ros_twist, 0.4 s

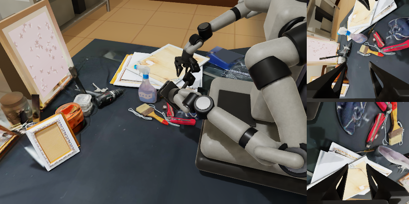R 353 -248 144, 14 9 -99, 77 62 16, 47. L 369 46 224, 54 -64 -55, -72 -2 -69, 60. Camera 199 784 814, 22 -73 -64, -96 -29 0

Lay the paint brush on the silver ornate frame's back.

right_twist: {linear: {x: 0.069, y: 0.179, z: -0.024}, angular: {x: -0.12, y: 0.10, z: 0.44}}
right_gripper: {position: 0.047}
left_twist: {linear: {x: -0.019, y: 0.129, z: 0.028}, angular: {x: -0.05, y: 0.04, z: 0.16}}
left_gripper: {position: 0.060}
